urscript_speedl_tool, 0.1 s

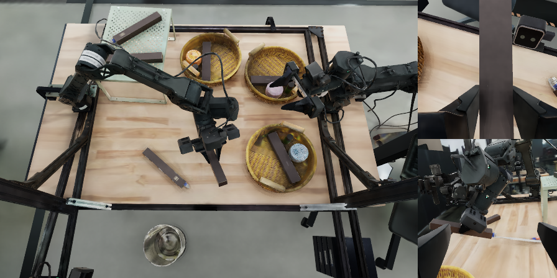R 212 653 376, -95 -1 -31, -31 16 94, 81. L 15 764 211, 21 71 -67, -95 -2 -31, 27. Camera 854, 0 94 34, 100 0 0

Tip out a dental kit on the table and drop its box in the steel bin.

speedl(in_tool([0.000, 0.000, 0.000, 0.00, 0.00, 0.00]), a=5) # right
rq_move(0) # right
speedl(in_tool([0.043, 0.023, 0.055, -0.03, -0.16, 0.03]), a=5) # left
rq_move(185) # left
